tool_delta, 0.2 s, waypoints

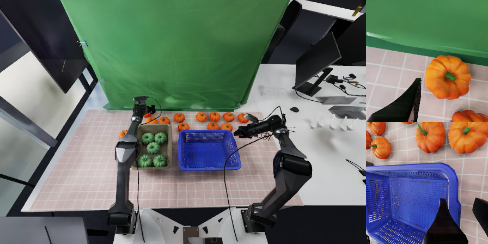R 350 718 481, -51 83 24, 85 52 2, 41. L -250 770 716, -10 74 66, 99 -2 17, 94. Camera 852, 2 78 62, 100 -3 0

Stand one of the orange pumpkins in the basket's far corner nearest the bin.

R504501510501500501501 L500500500500500500501
